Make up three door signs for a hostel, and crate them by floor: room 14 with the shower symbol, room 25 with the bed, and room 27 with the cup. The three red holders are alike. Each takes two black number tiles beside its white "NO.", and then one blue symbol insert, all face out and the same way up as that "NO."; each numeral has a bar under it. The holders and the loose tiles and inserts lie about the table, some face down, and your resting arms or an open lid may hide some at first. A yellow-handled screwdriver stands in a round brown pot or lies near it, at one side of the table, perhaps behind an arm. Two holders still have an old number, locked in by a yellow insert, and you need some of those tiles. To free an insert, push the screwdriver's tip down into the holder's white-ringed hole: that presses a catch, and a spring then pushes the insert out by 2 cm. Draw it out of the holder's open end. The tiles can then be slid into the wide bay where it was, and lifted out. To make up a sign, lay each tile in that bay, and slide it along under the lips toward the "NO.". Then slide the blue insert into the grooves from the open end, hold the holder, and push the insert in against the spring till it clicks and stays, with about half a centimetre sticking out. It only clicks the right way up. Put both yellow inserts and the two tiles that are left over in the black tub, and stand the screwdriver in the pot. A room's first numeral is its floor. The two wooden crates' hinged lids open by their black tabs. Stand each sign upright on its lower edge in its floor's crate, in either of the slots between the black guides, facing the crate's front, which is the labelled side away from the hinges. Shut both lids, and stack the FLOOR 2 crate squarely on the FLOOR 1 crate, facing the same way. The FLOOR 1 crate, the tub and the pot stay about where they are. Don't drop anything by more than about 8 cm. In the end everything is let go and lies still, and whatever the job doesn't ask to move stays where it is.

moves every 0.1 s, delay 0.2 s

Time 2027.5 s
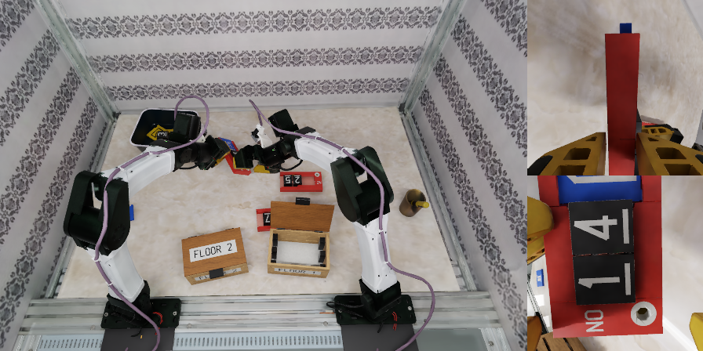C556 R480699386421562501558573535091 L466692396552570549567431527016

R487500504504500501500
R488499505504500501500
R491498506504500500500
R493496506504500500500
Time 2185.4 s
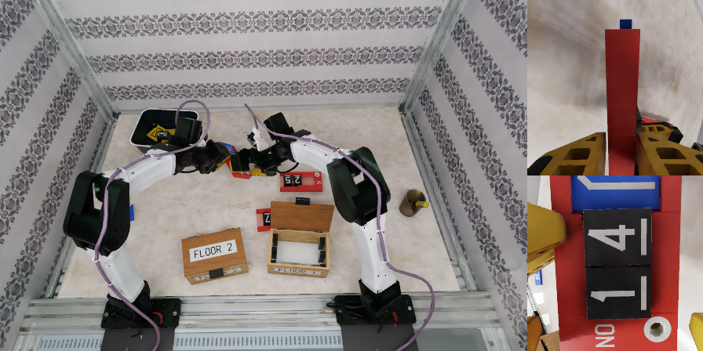C556 R477701384422562500558573536091 L467695394552571548566431530016

R498498505
R498497505
R498497505
R499498503
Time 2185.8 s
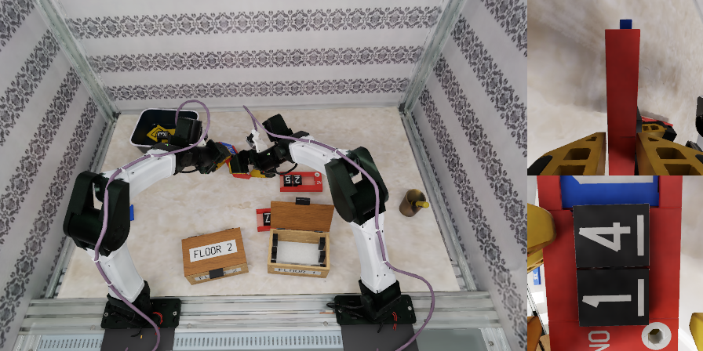C556 R476702384422562499558573535091 L467695394552571548566431530016

hold
hold
hold
hold
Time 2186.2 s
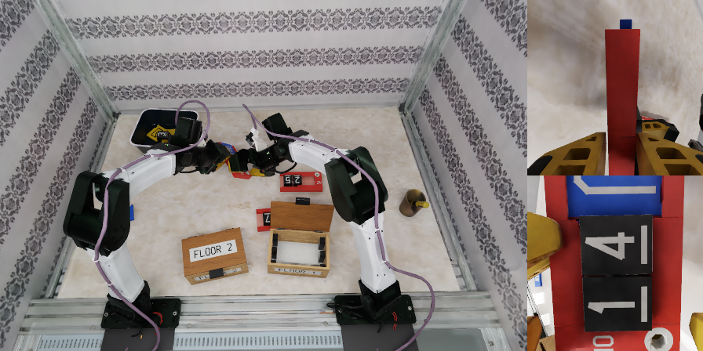C556 R476701385422562500558573535091 L467695394552571547566431530016

R500500501501500500469
R500499501501500500469
R500500500501500500484
R500499500500500500490
R500499500500500500490
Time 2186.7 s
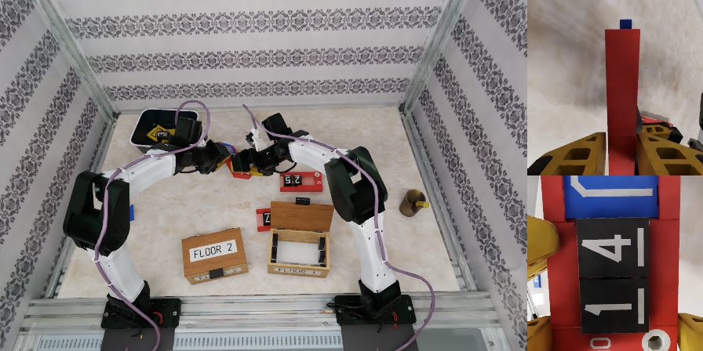C556 R476702385422562500558573535070 L467695394552571548566431530016

R500499500500500500490
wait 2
L500500500501500500522
L500500500501500500522
L500501500500500501515
R500498500 L498504497
